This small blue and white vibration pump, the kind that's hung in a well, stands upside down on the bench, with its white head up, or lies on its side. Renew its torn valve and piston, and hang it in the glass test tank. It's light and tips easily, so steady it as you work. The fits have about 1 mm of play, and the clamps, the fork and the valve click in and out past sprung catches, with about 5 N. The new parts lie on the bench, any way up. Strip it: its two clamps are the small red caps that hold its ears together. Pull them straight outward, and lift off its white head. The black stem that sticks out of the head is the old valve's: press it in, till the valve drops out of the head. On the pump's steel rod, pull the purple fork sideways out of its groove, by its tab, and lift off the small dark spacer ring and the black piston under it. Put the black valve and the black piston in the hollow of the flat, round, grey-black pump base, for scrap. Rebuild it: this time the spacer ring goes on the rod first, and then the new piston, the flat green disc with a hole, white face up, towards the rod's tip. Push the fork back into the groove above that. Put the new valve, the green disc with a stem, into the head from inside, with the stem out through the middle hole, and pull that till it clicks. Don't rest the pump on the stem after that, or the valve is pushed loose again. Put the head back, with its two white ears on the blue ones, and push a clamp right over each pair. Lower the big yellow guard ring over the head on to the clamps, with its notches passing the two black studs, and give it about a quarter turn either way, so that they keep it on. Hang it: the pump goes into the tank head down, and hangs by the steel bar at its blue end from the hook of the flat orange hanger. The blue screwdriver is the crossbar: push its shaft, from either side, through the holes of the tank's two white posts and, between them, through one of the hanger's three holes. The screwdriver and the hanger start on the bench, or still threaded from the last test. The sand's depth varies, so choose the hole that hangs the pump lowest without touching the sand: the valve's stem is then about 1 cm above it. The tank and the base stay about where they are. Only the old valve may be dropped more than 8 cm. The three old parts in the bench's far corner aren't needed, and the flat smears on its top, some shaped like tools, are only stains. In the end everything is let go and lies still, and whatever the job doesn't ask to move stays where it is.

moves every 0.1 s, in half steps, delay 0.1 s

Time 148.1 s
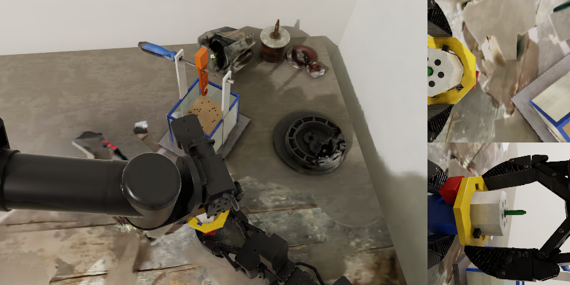C560 R493688309426518565566500575053e587652200 L495679307496599511591499541090e417595281

L498498496500450500490
L500498496498450500490
L500500496498462500490
L502500498500474500490
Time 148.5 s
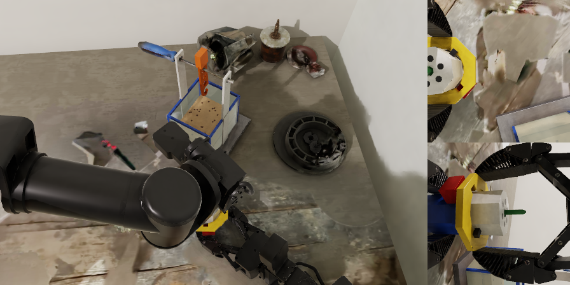C560 R493688309426518565566500576053e587652200 L494678307492599508570500571090e422596283

L500500498500486500490
hold
hold
hold
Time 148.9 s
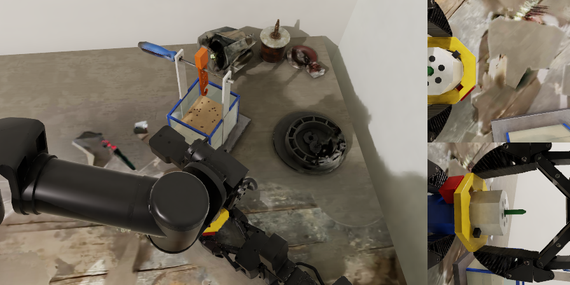C560 R493688309426518565566500576053e587652200 L494679307491599508564500577090e424598284

R500500500500500500524 L500498500500500500516
R500500500500500500524 L500498500500500500516
R500500500500500500521 L500498500500500500514
R500500502500500502509 L500498500500500500507
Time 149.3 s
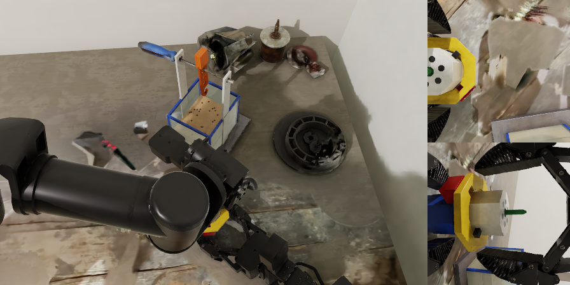C560 R493688309426518565566500576070e587652200 L494679307491599508564500577100e424598284

hold
hold
R500494502
R500494502
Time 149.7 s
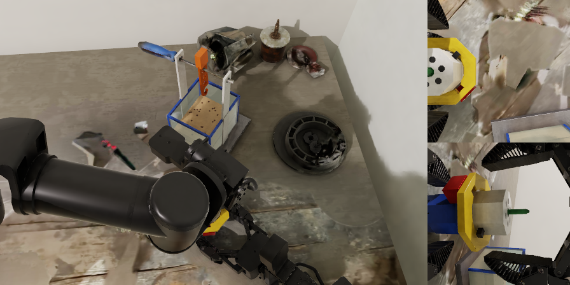C560 R493689309426518564566500576075e587652199 L494679307491599507564500577105e424597284

R511492493 L500478500
R523490481 L500458500
R547488461 L502422504
R564484448 L500398504502502500500
R574470447498510506473 L492418532513524513460e507416513
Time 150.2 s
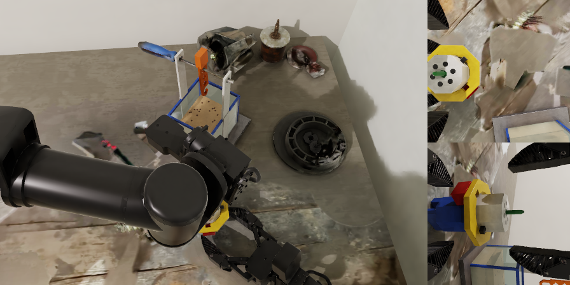C560 R500687303426517564565501576075e592649194 L494667306490599507564501577105e424591285

R575456451495518514473 L481452551520542529460e521406515
R566436468492524524479 L472472556524548538460
R563422488492530530492 L472476558524550538467
R537408520494522530500 L472480554524550538484
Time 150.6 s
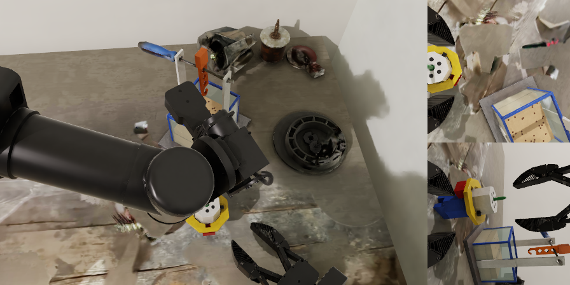C560 R514677296434512574575513565050e601643182 L491657316476594526583506555065e427575287

R515410545494512528500 L472480556524548538492e534414498
R502404566499504522500e480520525 L472480554522548538500e540408495
R493408572503500518500e477524541 L468472558525550540500
R491406576505498516500 L468476556525550540500
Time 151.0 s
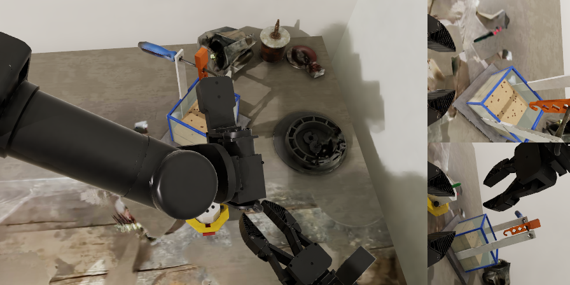C560 R517660305438504578575530558049e599644182 L487652327468579552594523524053e434561286

R487410575503494512500 L470482552521548539500e537434484
R487406577503490508500 L472480552522548538500e541432483
R485406577506490506500 L470474554523550540500
R487406577508490505500 L467480552523548540500
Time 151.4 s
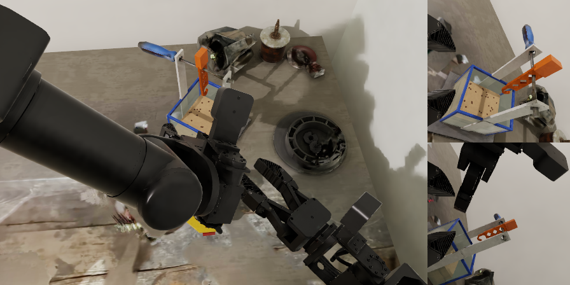C560 R514643320434498575569536562049e597647196 L483647339473559576588546495053e440549284

R485412575506488502500 L469480550522548538500
R487412579506488496500 L467482550521548539500
R485414581508486495500 L467480552523546540500
R480418583509484489500e484466621 L467482552522546538500e476498494
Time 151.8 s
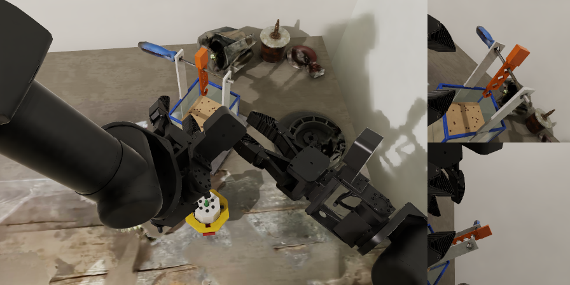C560 R510628335427496568563535569049e596645217 L479642349492539592566571475053e442544281

R474426586507484482500e484452625 L466482554522546538500e462502496
R466438592510482475500 L462482554524544538500
R456456593512480465500 L464482554524546538500
R448482587511482459500 L462482554522546538500e468506496
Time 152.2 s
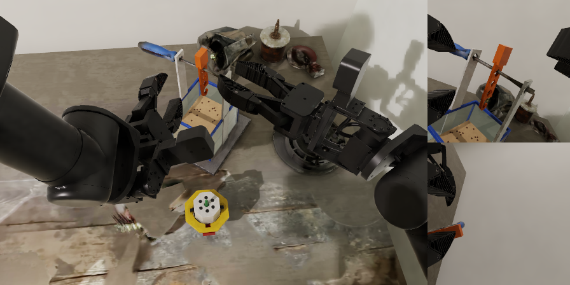C560 R503616352418505558557522579049e592635242 L475638360519524595534589470053e437543280

R443500580511484457500 L464480554524544538500e462510496
R454508557506488466500 L467484542518530527500
R470504536503492478500 L474492530511520519500
R489504517503496488500 L487498515505510510500
